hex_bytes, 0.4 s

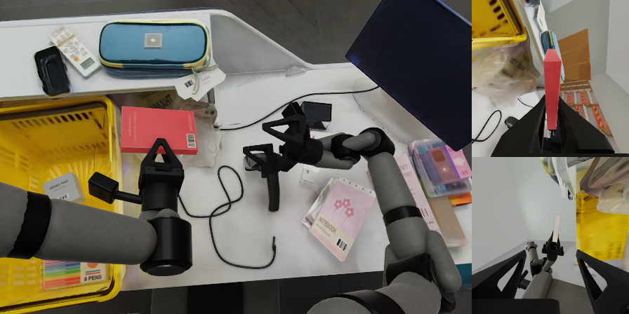R 50 641 266, -93 -36 6, -36 92 -16, 89. L -129 585 228, -11 25 96, 28 -92 27, 17. Camera 896, 1 94 34, 100 -1 0

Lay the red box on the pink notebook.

7EF82180B8057F680B02C699887827761791893FFF
